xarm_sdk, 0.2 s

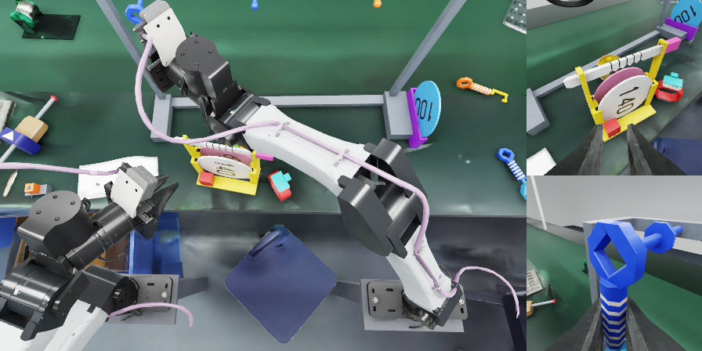R 449 222 283, 71 71 -1, 71 -71 1, 16. L 202 191 188, 71 -56 -43, -62 -78 -1, 20. Camera 55 3 715, 30 2 -95, 2 -100 -2
right.set_servo_cartesian([449.4, 222.3, 282.7, 123.0, -89.4, 102.2])
right.set_gripper_position(148)
left.set_servo_cartesian([202.1, 190.6, 187.7, -179.2, -64.7, -39.1])
left.set_gripper_position(188)

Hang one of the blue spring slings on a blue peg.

right.set_servo_cartesian([453.2, 222.4, 284.7, 103.1, -89.5, 122.1])
right.set_gripper_position(0)
left.set_servo_cartesian([202.0, 190.6, 187.6, -179.2, -64.6, -39.1])
